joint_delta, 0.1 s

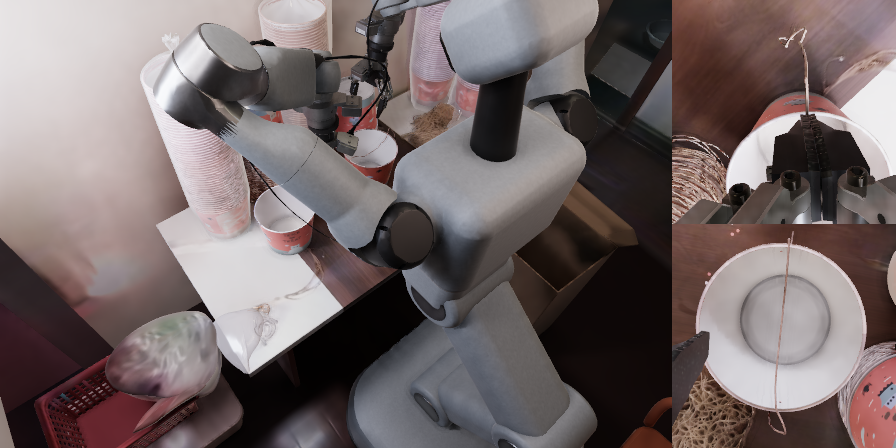R joints -106 -60 60 91 66 -10 -60, 473 -144 273, -5 25 -97, 99 16 -1, 91. L joints 105 64 -76 -116 -46 17 57, 349 84 248, -1 0 -100, -74 67 1, 0. Camera -283 525 1088, 48 -36 -80, -61 -79 -1

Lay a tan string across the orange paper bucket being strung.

R500500500500500500500501 L498509492526444571499499
